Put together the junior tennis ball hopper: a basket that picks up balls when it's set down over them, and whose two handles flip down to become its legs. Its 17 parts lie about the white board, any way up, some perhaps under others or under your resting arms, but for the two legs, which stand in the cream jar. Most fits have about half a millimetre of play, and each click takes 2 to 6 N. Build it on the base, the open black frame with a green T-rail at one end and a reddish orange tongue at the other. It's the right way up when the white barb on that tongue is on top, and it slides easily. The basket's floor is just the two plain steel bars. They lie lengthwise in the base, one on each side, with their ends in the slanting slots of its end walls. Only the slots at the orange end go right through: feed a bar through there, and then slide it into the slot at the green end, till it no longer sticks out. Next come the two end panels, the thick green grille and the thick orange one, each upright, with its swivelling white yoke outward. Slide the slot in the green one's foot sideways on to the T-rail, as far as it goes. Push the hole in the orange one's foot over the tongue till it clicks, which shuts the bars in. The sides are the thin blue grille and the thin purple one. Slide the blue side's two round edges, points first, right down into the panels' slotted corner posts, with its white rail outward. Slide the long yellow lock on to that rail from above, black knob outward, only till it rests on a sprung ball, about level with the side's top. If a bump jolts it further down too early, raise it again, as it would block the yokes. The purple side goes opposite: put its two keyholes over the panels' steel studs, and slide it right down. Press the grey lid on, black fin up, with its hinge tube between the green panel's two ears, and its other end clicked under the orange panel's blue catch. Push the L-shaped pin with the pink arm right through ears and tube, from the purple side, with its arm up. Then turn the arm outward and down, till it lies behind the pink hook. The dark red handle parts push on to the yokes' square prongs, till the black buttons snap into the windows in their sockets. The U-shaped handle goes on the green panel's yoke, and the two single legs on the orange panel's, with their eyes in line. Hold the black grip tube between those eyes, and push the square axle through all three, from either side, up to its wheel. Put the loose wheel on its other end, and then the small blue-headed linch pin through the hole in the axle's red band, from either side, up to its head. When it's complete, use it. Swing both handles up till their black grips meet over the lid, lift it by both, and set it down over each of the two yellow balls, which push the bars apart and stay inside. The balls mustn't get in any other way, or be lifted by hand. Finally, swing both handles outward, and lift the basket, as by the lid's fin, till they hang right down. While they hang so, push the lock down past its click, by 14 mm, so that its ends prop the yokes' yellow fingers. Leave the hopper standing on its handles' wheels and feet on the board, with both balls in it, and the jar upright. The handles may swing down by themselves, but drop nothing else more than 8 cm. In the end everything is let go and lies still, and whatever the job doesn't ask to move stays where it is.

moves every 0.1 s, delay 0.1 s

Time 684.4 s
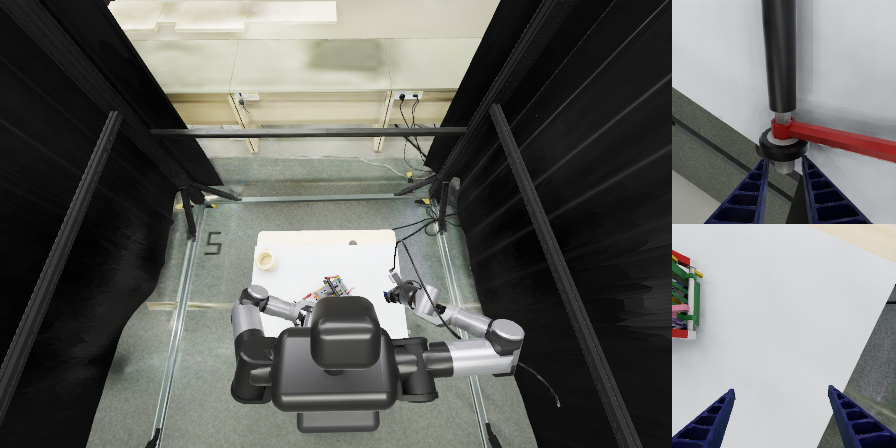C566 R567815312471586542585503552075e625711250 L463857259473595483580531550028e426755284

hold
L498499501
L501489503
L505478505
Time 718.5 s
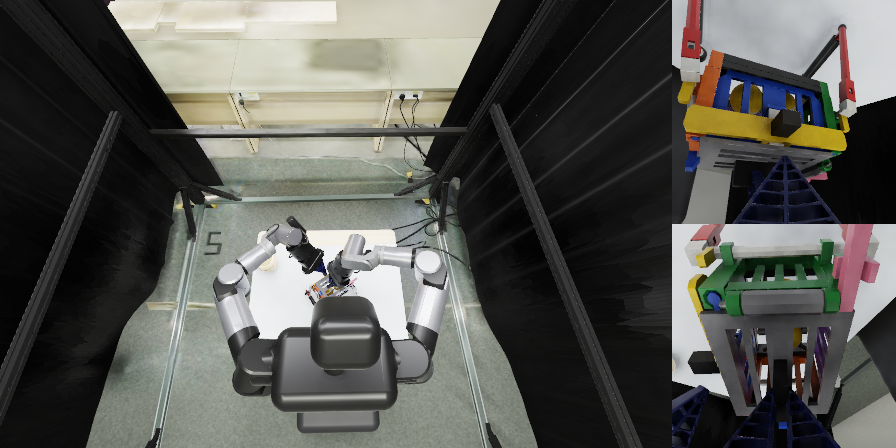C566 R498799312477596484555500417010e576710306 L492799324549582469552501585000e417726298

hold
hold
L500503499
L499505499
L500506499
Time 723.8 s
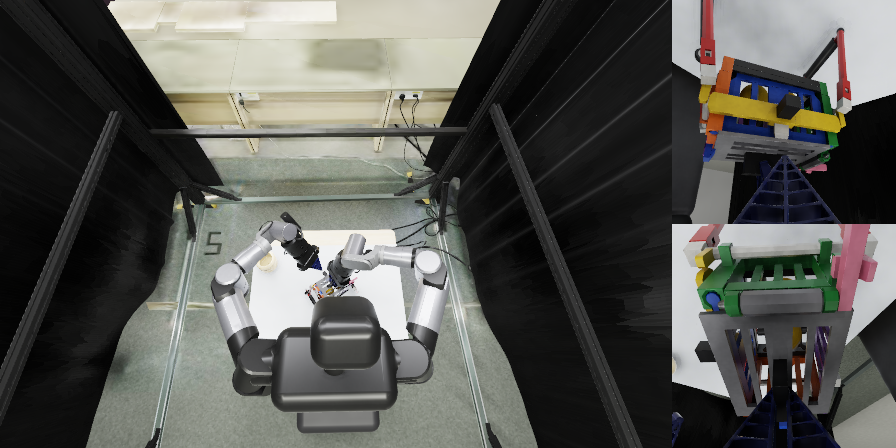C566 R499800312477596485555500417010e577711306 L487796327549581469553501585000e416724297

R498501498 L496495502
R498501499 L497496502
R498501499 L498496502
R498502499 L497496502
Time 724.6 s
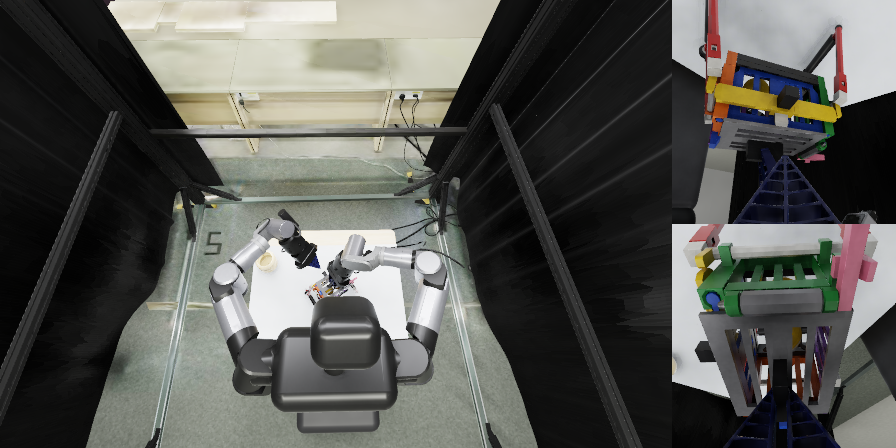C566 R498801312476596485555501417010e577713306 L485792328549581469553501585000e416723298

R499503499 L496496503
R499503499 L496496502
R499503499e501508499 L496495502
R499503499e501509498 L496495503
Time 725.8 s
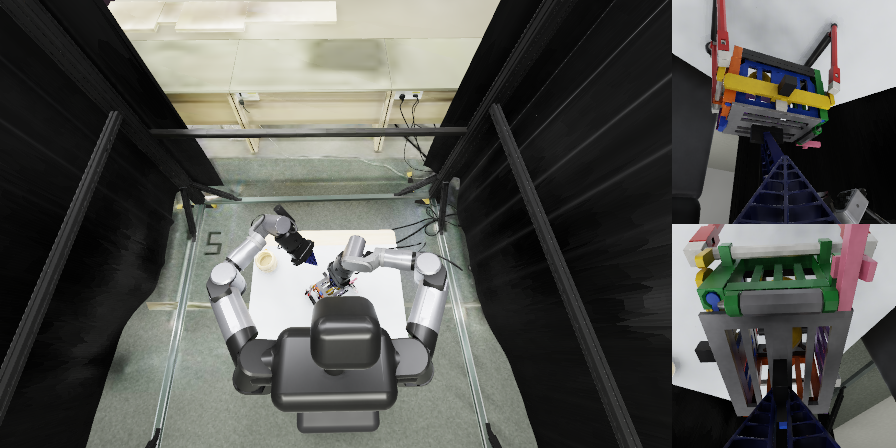C566 R499803312476596485555501417010e577715305 L482787330549581469553501585000e415720298

R499502499 L496495503
R499502499 L496495503
R499502499 L496495502
R499502499 L497497502
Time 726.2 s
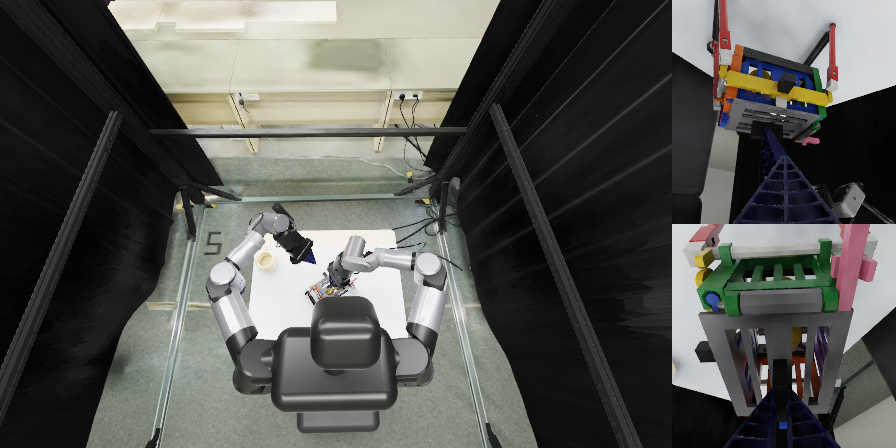C566 R498803312476596485555501417010e577716305 L481786331549581469553501585000e415719298

R498503499 L498499501
R497503498e500507499
R496503497e499507499
R495502496
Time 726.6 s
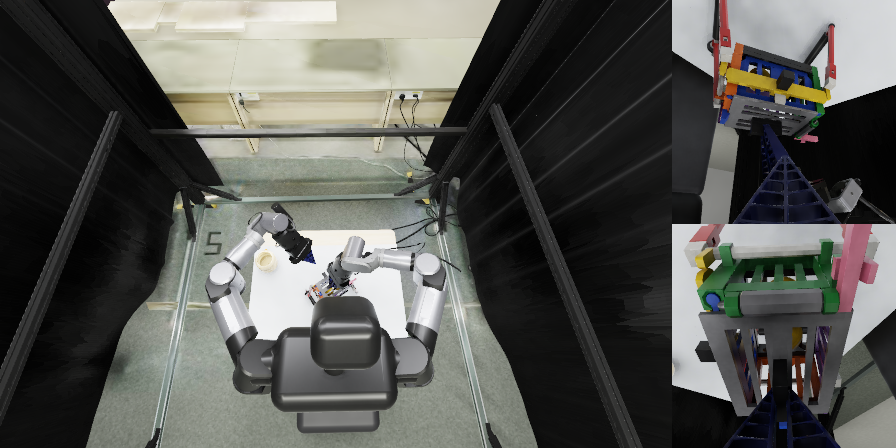C566 R498804312476596486555501417010e577717305 L480785331549581469552501585000e414719298

R496502496
R495502496
R495502496
R496503496
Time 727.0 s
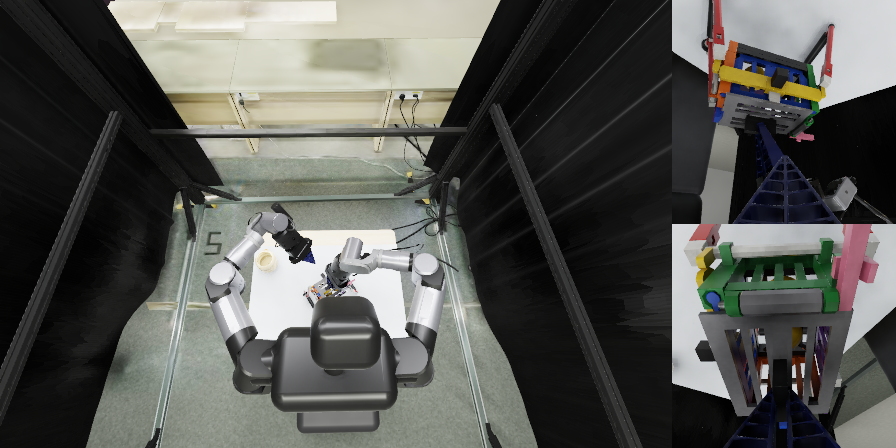C566 R496804311476596485555501417010e576718305 L480785331549581469552501585000e414719298

R497502497
R498502497
R499501498
hold
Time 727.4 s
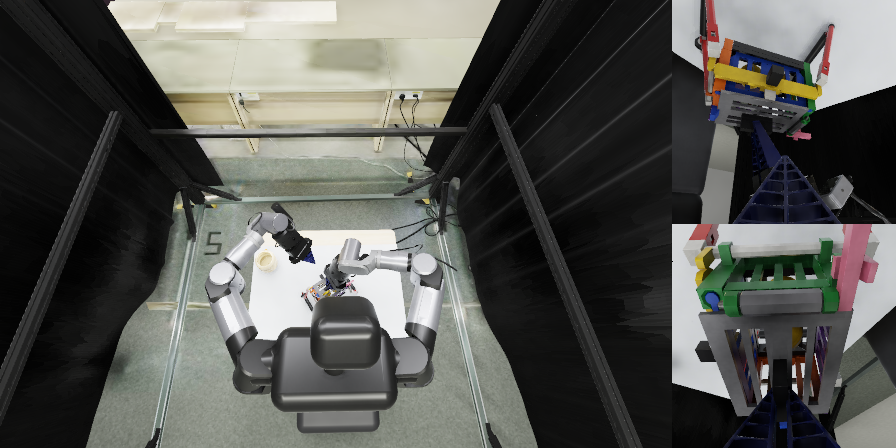C566 R495805310476596485555501417010e575718305 L480785331549581469552501585000e414719298

hold
hold
hold
R500501499500500500523
R500501500500500500523
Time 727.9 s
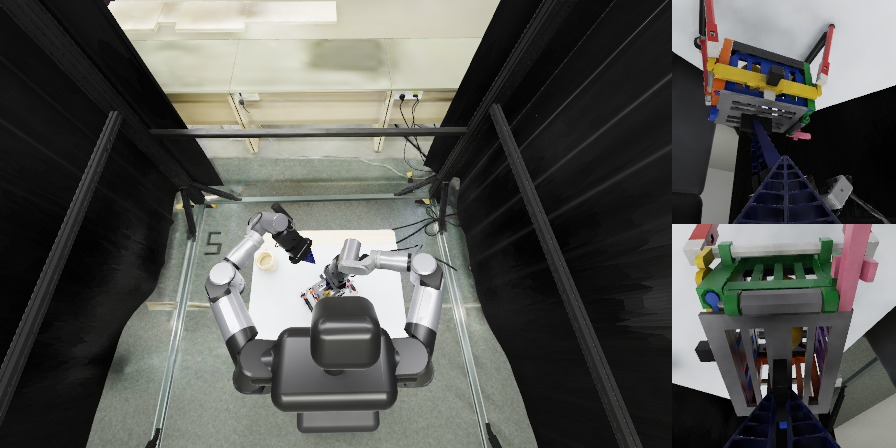C566 R495805310476596485555501417012e575718306 L480785331549581469552501585000e414719298

R501501500500501500518
hold
hold
R502501501
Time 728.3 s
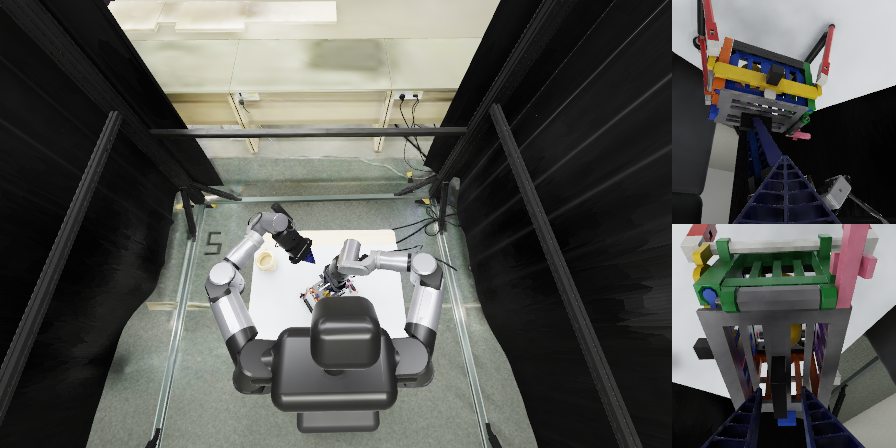C566 R494804309476596485555501416032e575718305 L480785331549581469552501585000e414719298

R502501501
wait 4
R502492501
R504484502
R503479503
R503479503
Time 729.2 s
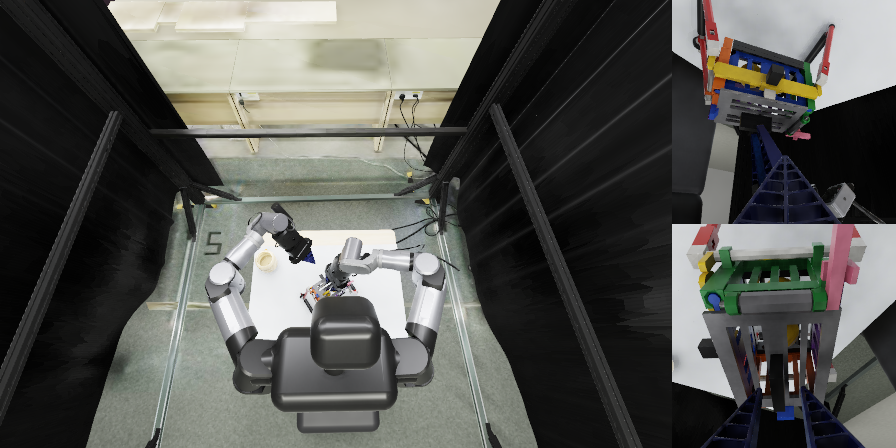C566 R496801310476596485554501416032e577716305 L480785331549581469552501585000e414719298

R503478503
R503478503
R503479503
R503479503
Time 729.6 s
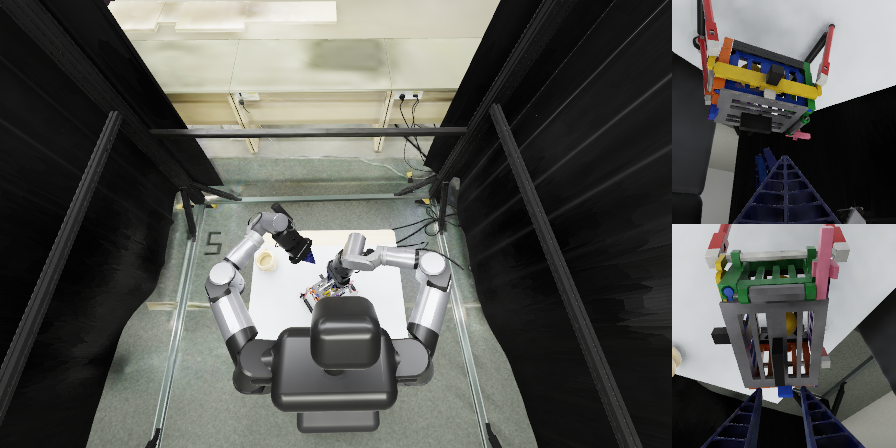C566 R498793311476596485554501416032e579712305 L480785331549581469552501585000e414719298

R501486502
R499494501
R498498499
R498498499
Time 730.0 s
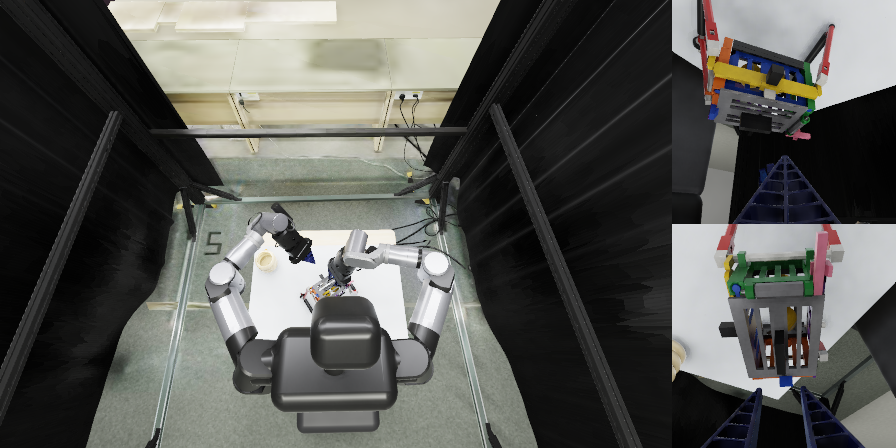C566 R499789312476596486554501416032e580710305 L480785331549581469552501585000e414719298

R499498499
R499498499
R498499499
R498499499
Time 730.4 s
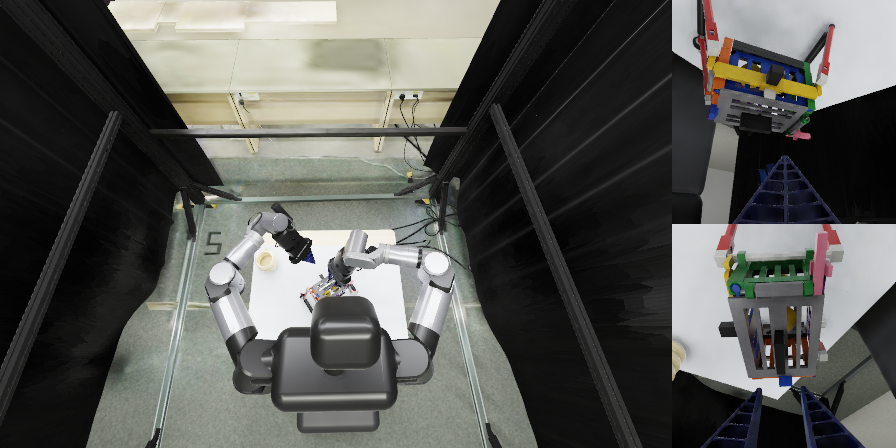C566 R499789312476596486554501416032e580710305 L480785331549581469552501585000e414719298

R498499499
R498499499
R498499499
R499499500
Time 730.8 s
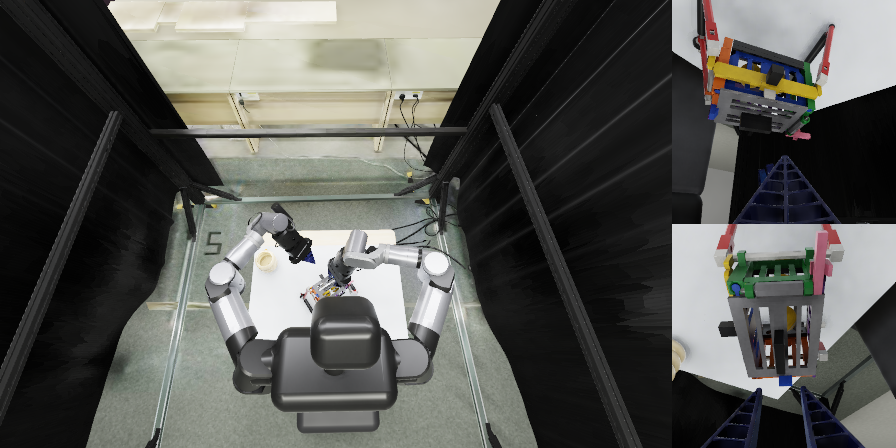C566 R499789312476596486554501416032e580710305 L480785331549581469552501585000e414719298

hold
hold
hold
hold
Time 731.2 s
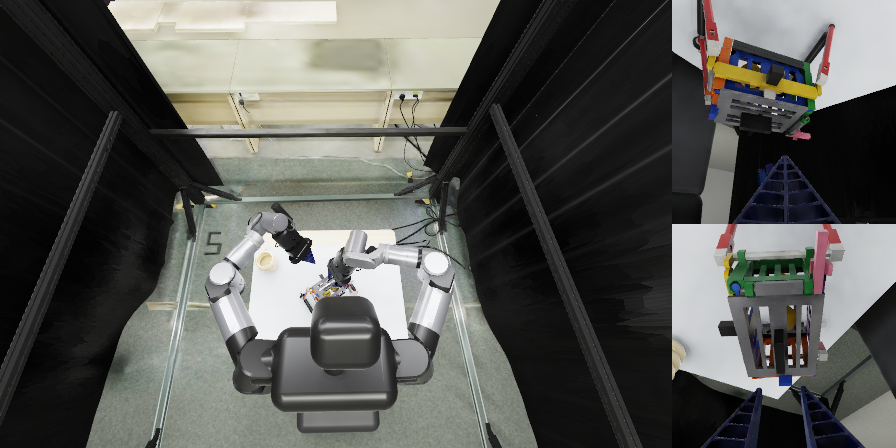C566 R499789312476596486554501416032e580710305 L480785331549581469552501585000e414719298

done
